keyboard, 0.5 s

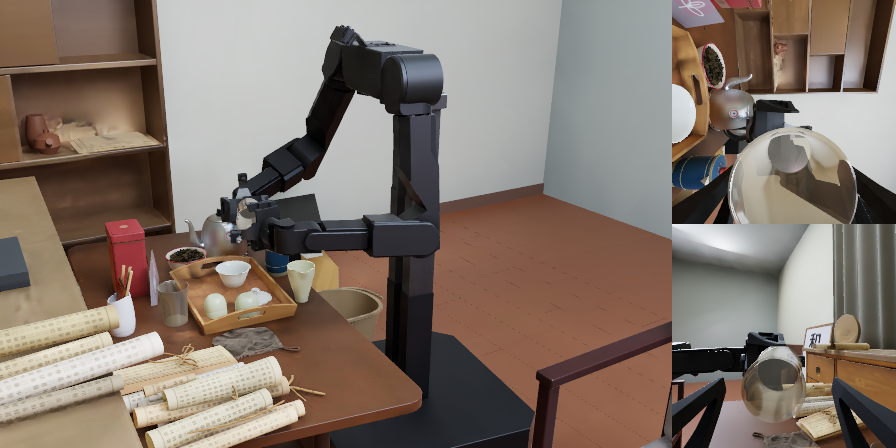R -238 587 1759, 17 -47 -86, -98 -1 -19, 84. L -214 590 1657, -59 0 81, -1 -100 0, 73. Base. Camera 838, 0 34 94, 100 0 0

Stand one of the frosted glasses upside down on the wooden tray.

R> d1 f4 w1 L> x14
